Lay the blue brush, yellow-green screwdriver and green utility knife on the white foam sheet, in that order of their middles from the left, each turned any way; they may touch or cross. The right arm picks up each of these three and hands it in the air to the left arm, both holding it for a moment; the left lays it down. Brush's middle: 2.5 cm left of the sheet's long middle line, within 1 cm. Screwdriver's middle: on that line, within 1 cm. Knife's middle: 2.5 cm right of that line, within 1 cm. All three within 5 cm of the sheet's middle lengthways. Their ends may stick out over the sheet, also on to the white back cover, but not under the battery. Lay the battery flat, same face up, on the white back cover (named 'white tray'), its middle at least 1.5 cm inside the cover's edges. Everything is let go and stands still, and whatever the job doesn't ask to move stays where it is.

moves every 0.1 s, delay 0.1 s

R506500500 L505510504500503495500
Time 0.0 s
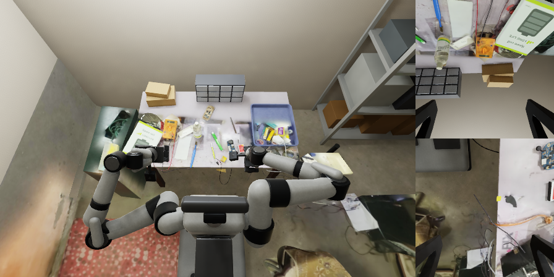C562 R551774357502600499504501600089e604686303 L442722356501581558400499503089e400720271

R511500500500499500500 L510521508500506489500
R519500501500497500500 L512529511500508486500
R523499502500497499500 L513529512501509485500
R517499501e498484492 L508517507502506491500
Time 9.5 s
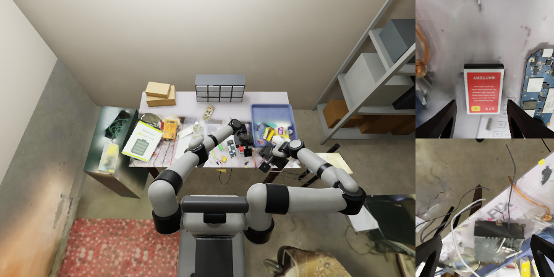C562 R579773359500600501426500567089e604673290 L548799395500600500401500485050e487710344

L499506500
L499506499e498508500
L499505500e498509500
L498506500
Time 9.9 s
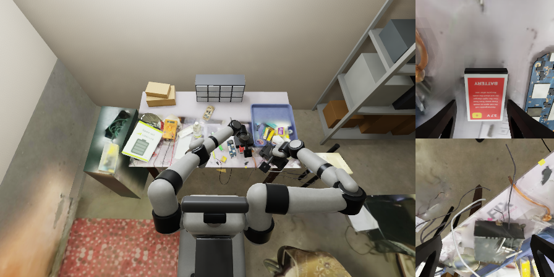C562 R579773359500600501426500567089e604673290 L549800395501600500401501486050e487711344

L495507501
L500500500500500500500
L500500500
L499499502
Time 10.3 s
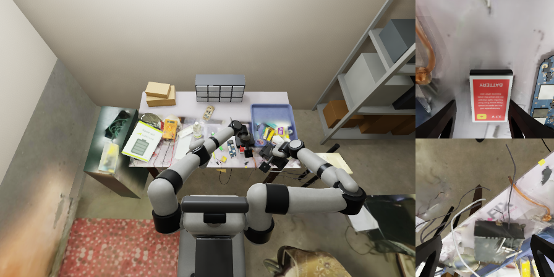C562 R579773359500600501426500567089e604673290 L550800395502600499401502487050e488712344

L497500503
hold
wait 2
L497500500
L494500499
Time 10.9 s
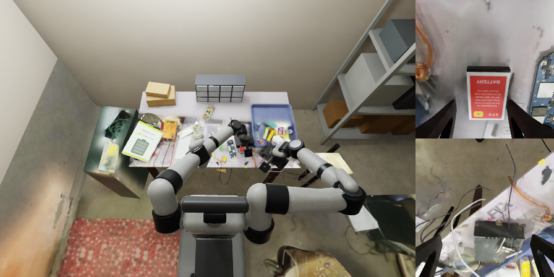C562 R579773359500600501426500567089e604673290 L549800395501600500401501487050e487712344

L495500500
L493501504
L495500504501499501473
L496500504501499501473
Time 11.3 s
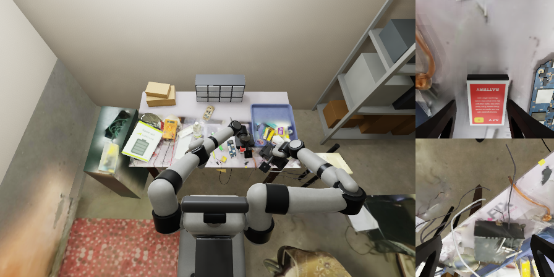C562 R579773359500600501426500567089e604673290 L549800394502600499401502488039e487712344

L495500504501499501485
L496500503501499500490
L495501503500499500490
L498501502500499500490
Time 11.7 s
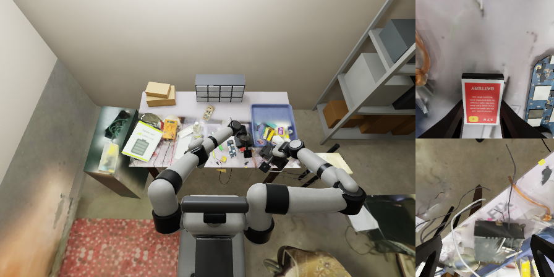C562 R579773359500600501426500567089e604673290 L548800395502600500401502486034e486712344

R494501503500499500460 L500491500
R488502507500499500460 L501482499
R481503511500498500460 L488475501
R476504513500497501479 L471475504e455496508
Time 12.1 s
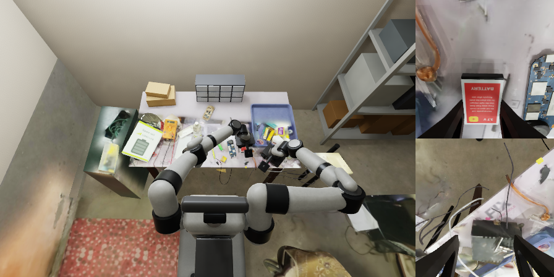C562 R577773362501600501426500567039e604674292 L549794394503600500401503487034e480710345

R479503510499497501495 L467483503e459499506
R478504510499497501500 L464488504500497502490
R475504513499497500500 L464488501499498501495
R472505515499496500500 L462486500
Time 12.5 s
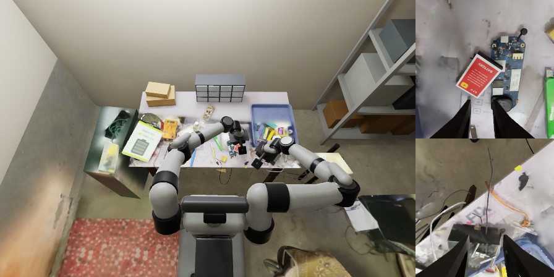C562 R568775366501600501423500564033e603677298 L537787394503600500401503487022e467708347

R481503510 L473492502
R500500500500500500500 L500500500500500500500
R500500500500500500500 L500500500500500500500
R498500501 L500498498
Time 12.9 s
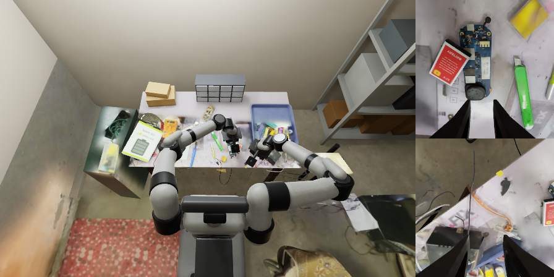C562 R565775369501600501422500562033e602679302 L532785395502600500401502486022e460706347

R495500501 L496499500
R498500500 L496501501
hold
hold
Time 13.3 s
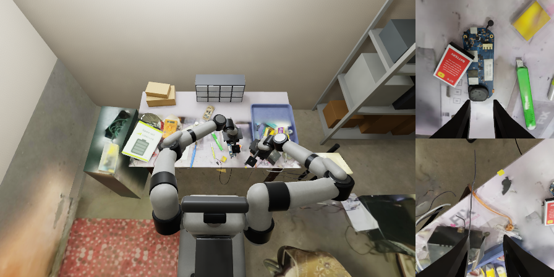C562 R564775369501600501421500562033e602679302 L531785395502600500401502486022e460706347

L505501501502507500526
L510503502503514501526
L516504502504518500515
L523502500504518499500
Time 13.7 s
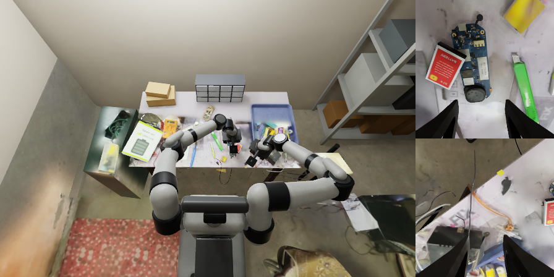C562 R564775369500600501421500562033e602679302 L532787397500600504400500501047e464706348

L521504500504516499500
L517506499503514499500
L515507498502512499500
L514507499502510499500
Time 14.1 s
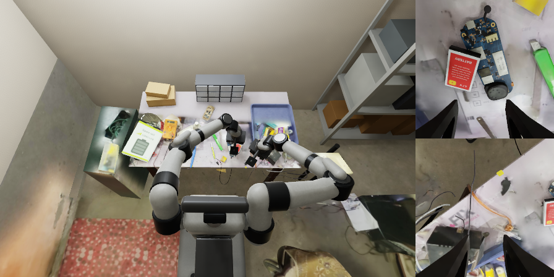C562 R564775369500600501421500562033e602679302 L537789397502600509402500521047e472706347

L513507498502508499500
L512506497501506499500
L510506498500505500500
L508506498500504500500
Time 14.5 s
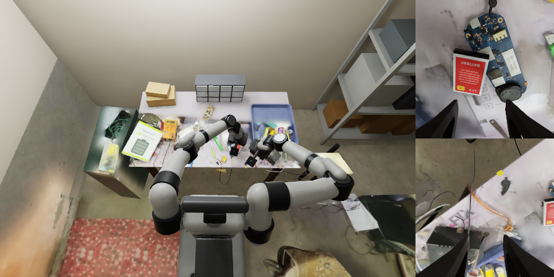C562 R564775369500600501421500562033e602679302 L540792398502599511404499529047e476707347

L508504497e504507499
L506504497e501507499
L505505497500502499500
L505504497
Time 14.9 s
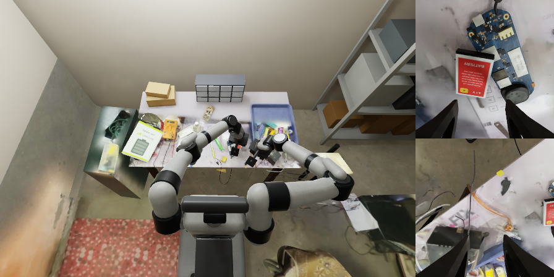C562 R564775369500600501421500562033e602679302 L541794398503599511405499531047e479709346

L505504497
L504505498
L505503497
L504501497
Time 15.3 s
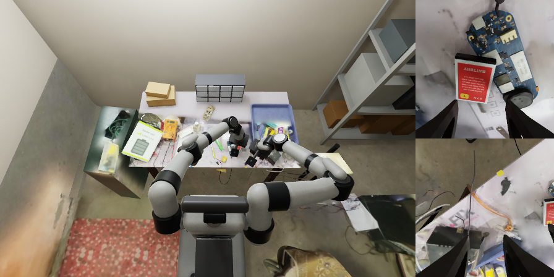C562 R564775369500600501421500562033e602679302 L541796398503599511405499531047e480710346

L504500498
L504500498
L504500498
L504499498
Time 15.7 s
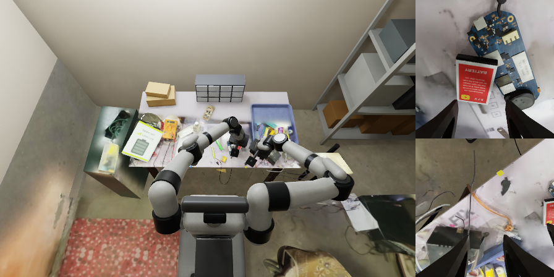C562 R564775369500600501421500562033e602679302 L542796397503599511405499532047e480710346

L502500499
hold
hold
hold
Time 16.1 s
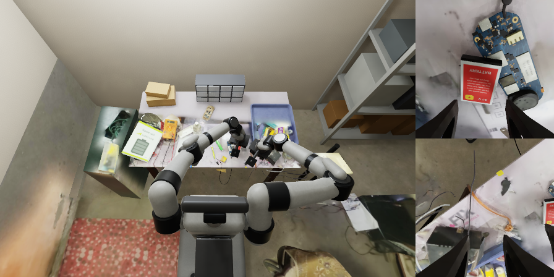C562 R564775369500600501421500562033e602679302 L542796397504599511405500532047e480710346

hold
L501501499
L503502499
L502504499
L502504499
L501505499
L500505500
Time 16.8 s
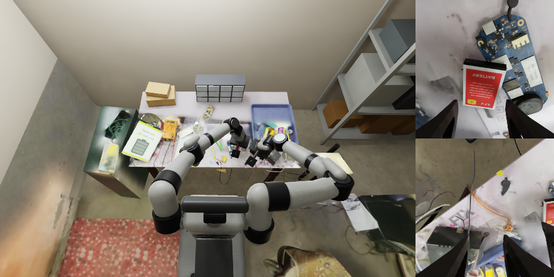C562 R564775369500600501421500562033e602679302 L543797397503599511405500532047e481710346

L501503500
hold
hold
hold
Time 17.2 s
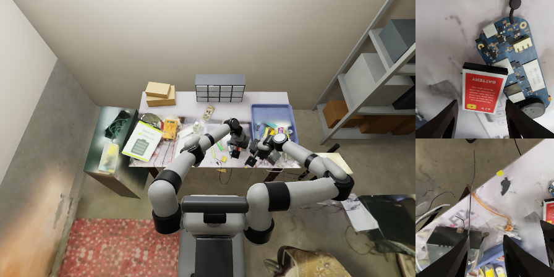C562 R564775369500600501421500562033e602679302 L543798397503599511405500532047e482711345

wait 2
L501499501500500500496
L502500502
L502501500
L502503499
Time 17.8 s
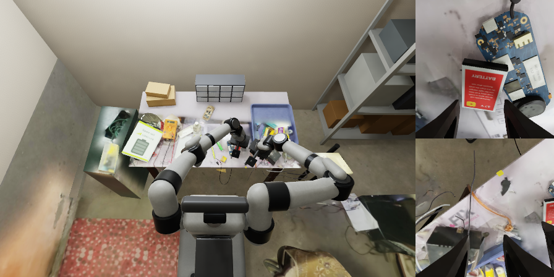C562 R564775369500600501421500562033e602679302 L544798397503599511405500532044e483710345

L501504499
L500504499
L501504499
L500504499
